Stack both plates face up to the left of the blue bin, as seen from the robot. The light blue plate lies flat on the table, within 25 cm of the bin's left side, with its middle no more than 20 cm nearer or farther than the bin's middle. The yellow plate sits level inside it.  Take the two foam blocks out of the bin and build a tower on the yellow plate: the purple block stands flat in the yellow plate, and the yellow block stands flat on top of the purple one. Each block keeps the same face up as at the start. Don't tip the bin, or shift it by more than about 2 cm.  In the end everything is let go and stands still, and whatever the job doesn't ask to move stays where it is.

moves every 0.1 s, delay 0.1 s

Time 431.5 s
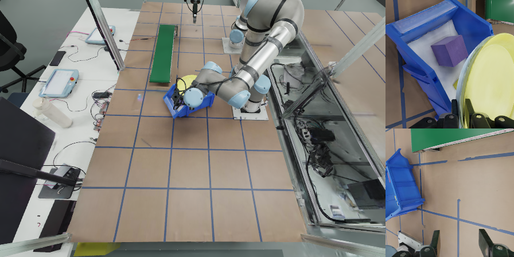C561 R516665566499576435501565576050 L510682389501577564501436577012

L498497387
L498497387
L498505389
L498512392
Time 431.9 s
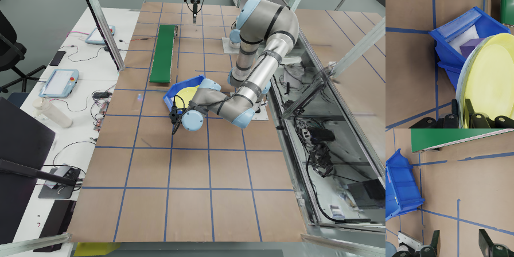C561 R516665566499576435501565576050 L509681362501577564501436577012

L498530406
L499545418
L499567439
L499584456
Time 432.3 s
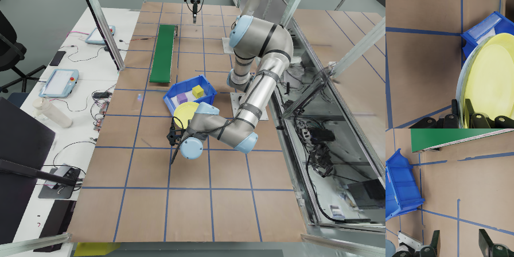C561 R516665566499576435501565576050 L508689340501577564501436576012

L500593473
L500597485
L501589493
L501580497
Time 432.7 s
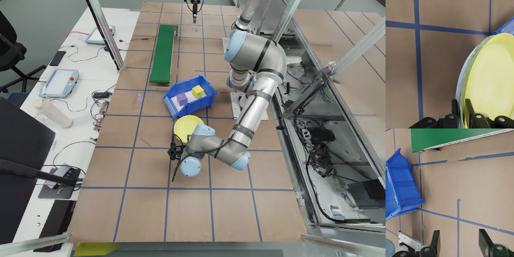C561 R516665566499576435501565576050 L508710334501577564501436577012

L501564499
L501551500
L501538500
L501529500
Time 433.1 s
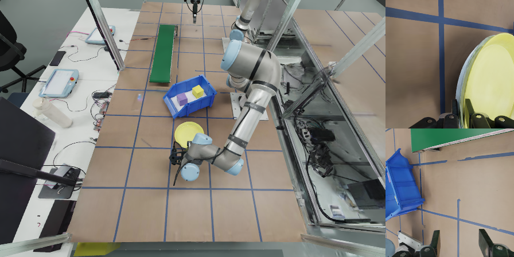C561 R516665566499576435501565576050 L508725334501577564501436577012

L501519500
L500512500
L500507500
L500504500
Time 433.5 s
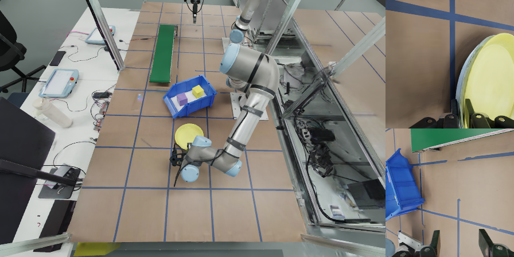C561 R516665566499576435501565576050 L508729334501577564501436577012

L500503500
L500503500
L500502501
hold
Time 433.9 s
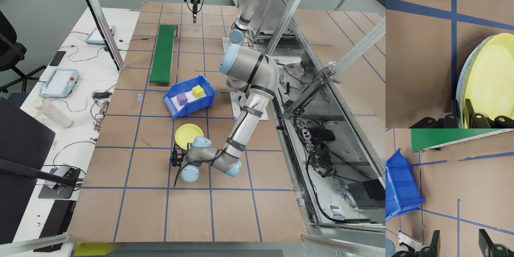C561 R516665566499576435501565576050 L508730334501577564501436577012

hold
hold
L500500500500500500514
L500499500500500500510
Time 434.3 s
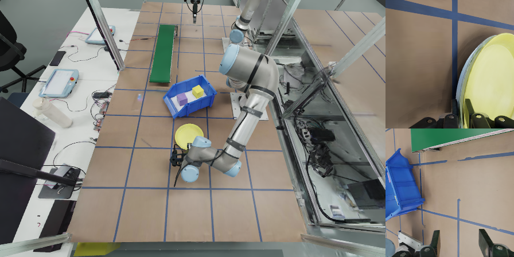C561 R516665566499576435501565576050 L508730334501577564501436577012

L500499500500500500510
L500499500500500500510
hold
hold
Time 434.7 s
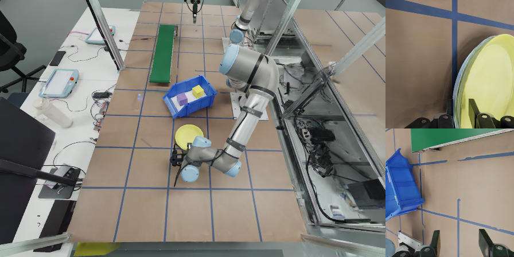C561 R516665566499576435501565576050 L508730334501576564501436576022

hold
hold
L500495496500500500540
L500490493500500500540
L500474489498501500540
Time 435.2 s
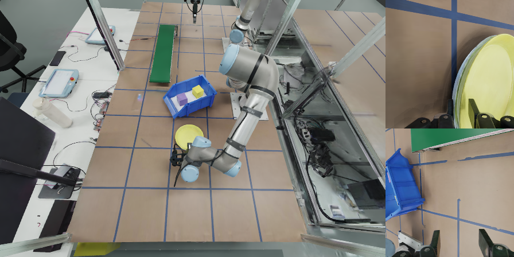C561 R516665566499576435501565576050 L508729334501576565501435576022

L499459486496503500540
L498439497491508501536
L496423509486512501520
L495414525482517502513
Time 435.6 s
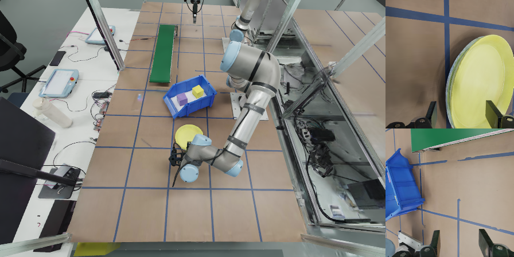C561 R516665566499576435501565576050 L508719332503579561504439579062

L494409538478520503512
L493416554477524504500
L491424565477526505500
L490443578478529507500
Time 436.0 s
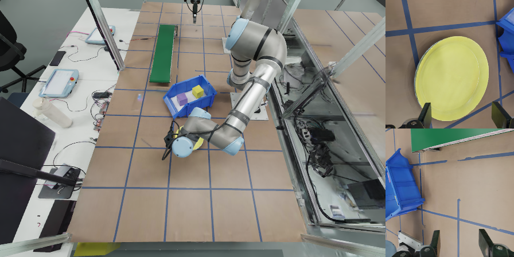C561 R516665566499576435501565576050 L506698342510589545520454587074

L488459588480531507500
L487476596482533508500
L487489600484534508500
L486497603486534509500
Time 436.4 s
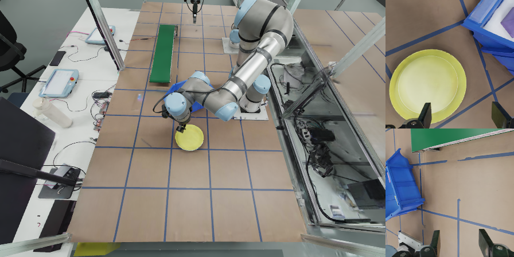C561 R516665566499576435501565576050 L503688363514595527545470584074

L486502604487534509500
L486504605488534510500
L486505605489534511500
L486505603490533511500
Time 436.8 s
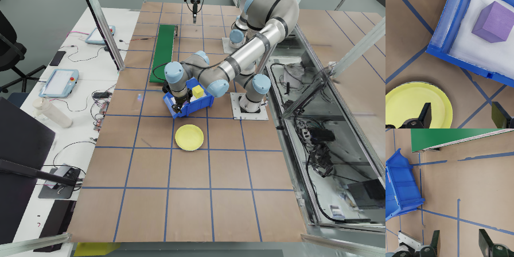C561 R516665566499576435501565576050 L500689388512599512569483571074

L486505600491532511500
L488504589492529510500
L489504578494526510500
L492503560495520508500
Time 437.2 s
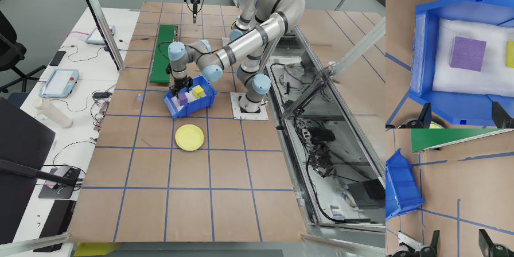C561 R516665566499576435501565576050 L496690411505600503586494551074

L494502545497515506500
L496502529498509504500
L498501517499505502500
L499501509
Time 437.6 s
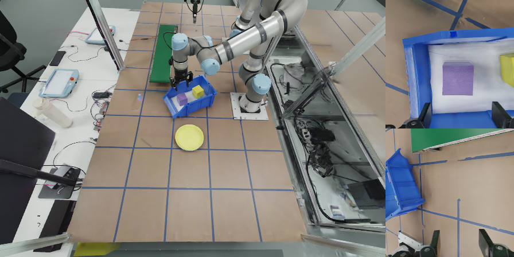C561 R516665566499576435501565576050 L495690421500600500591499541074

L500500504
hold
hold
hold
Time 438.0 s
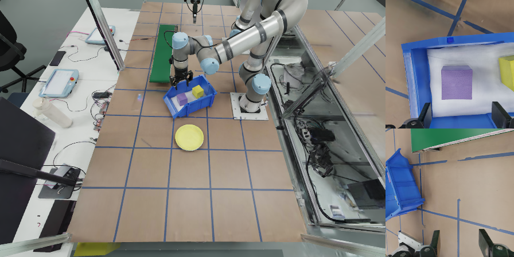C561 R516665566499576435501565576050 L495691422500600500592500540074

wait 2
L500507500
L500514500
L499533501
L499551502500501500500
L499562502
L500569502
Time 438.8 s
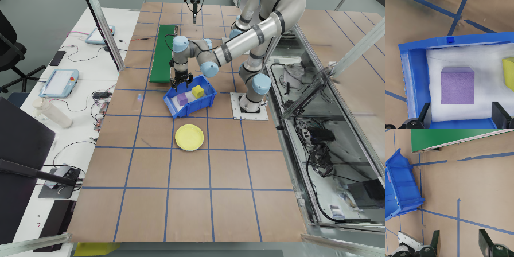C561 R516665566499576435501565576050 L495699423500600500592500540074

L500562501
L501553501
L501540500
L501531500
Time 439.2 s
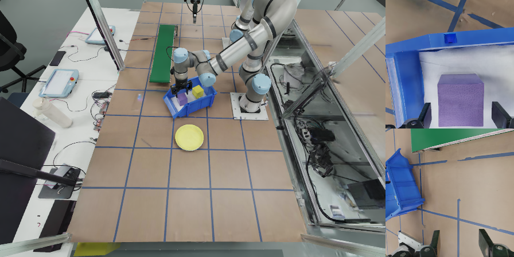C561 R516665566499576435501565576050 L495713423500600500592500540074

L501521500
L500513500
L500508500
L500504500
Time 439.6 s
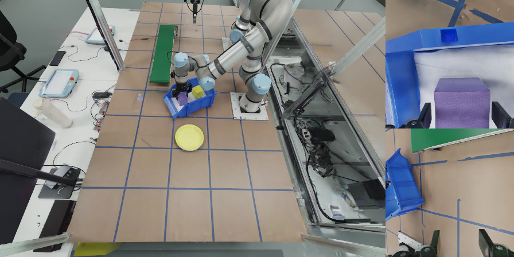C561 R516665566499576435501565576050 L495717423500600500592500539074

L500503500
hold
L500501500500500500460
L500500500500500500460
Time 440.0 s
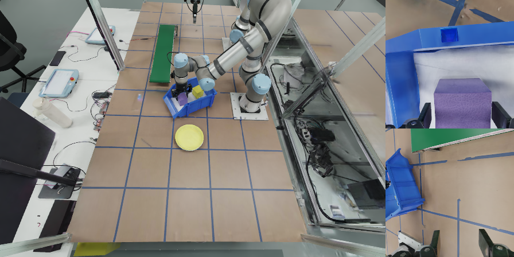C561 R516665566499576435501565576050 L495718423500600500592500539074

L500500500500500500460
hold
L500500500500500500460
L500500500500500500460
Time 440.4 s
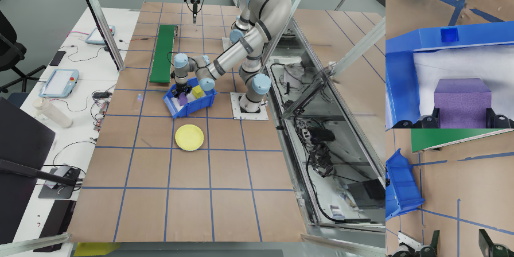C561 R516665566499576435501565576050 L495718423500600500592500539050

L500500500500500500460
L500493500500500500460
L500486500
L500466500
